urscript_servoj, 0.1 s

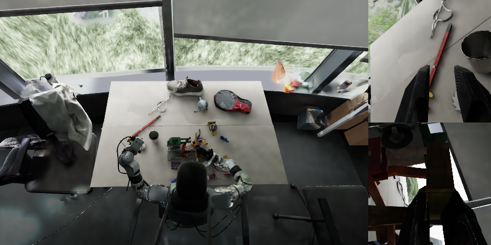R joints -41 -53 57 14 -42 -36 -42, 281 -32 120, 39 90 17, 4 -20 98, 11. L joints -16 31 42 -23 22 34 -71, 303 300 153, 89 -14 -43, -36 -81 -47, 24. Camera -92 37 1154, 46 1 -89, 7 -100 2
servoj([-0.7084, -0.9186, 0.9962, 0.2416, -0.7399, -0.6289, -0.7256]) # right
rq_move(221) # right
servoj([-0.2805, 0.5442, 0.7308, -0.4040, 0.3906, 0.5896, -1.2345]) # left
rq_move(181) # left

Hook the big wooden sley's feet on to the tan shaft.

servoj([-0.7098, -0.9183, 0.9931, 0.2115, -0.7314, -0.6093, -0.7067]) # right
rq_move(255) # right
rq_move(180) # left
